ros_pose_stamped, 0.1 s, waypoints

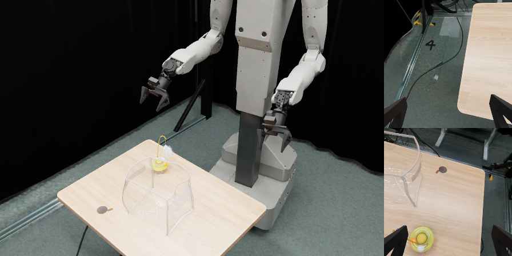R 601 -298 359, 80 -9 -60, 0 -99 16, 89. L 593 300 331, 76 11 -64, 0 -99 -17, 89. Base. Camera 1857 654 1300, -72 -41 -56, -50 87 0
right_pose: {position: {x: 0.6009, y: -0.2980, z: 0.3588}, orientation: {x: 0.893, y: 0.036, z: 0.443, w: 0.070}}
right_gripper: {position: 0.0892}
left_pose: {position: {x: 0.5927, y: 0.3000, z: 0.3313}, orientation: {x: -0.905, y: 0.036, z: -0.417, w: 0.078}}
left_gripper: {position: 0.0894}
base: {forward: 0.0000, left: 0.0000, turn_left: 0.000}

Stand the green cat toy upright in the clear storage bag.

right_pose: {position: {x: 0.6006, y: -0.2981, z: 0.3579}, orientation: {x: 0.893, y: 0.036, z: 0.443, w: 0.070}}
left_gripper: {position: 0.0893}
base: {forward: 0.0101, left: 0.0001, turn_left: 0.008}
